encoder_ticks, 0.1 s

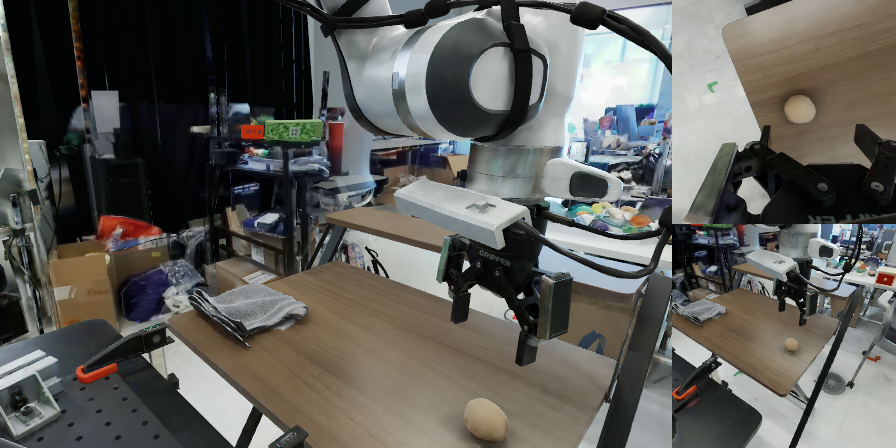R joints -13 35 -3 -111 5 145 -3, 587 -171 126, -2 2 -100, 28 96 2, 88. Camera 186 -344 373, 67 69 -27, 72 -70 0
1898,2446,2009,782,2100,3703,2010,88

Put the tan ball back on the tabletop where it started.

1908,2444,1997,771,2086,3713,2021,89
